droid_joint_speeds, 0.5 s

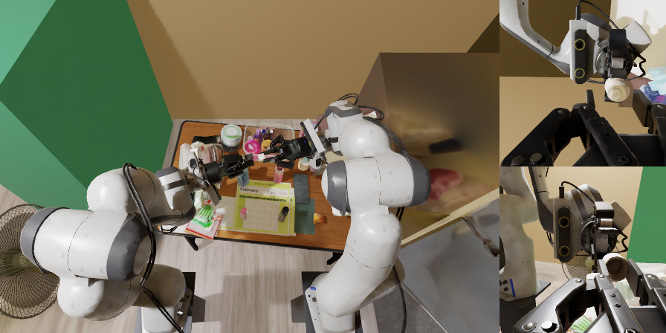R joints 24 19 -30 -128 78 67 30, 421 -59 305, -30 95 6, 95 30 2, 25. L joints -5 -8 -7 -160 -120 98 64, 402 -7 313, 31 -95 8, 3 -7 -100, 45. Camera -92 5 1207, 47 -1 -88, -1 -100 1

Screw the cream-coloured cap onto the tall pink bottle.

[-0.05, -0.01, 0.05, 0.00, 0.00, 0.01, 0.00, 1.00, 0.00, 0.00, 0.00, 0.00, 0.00, 0.00, 0.00, 0.49]
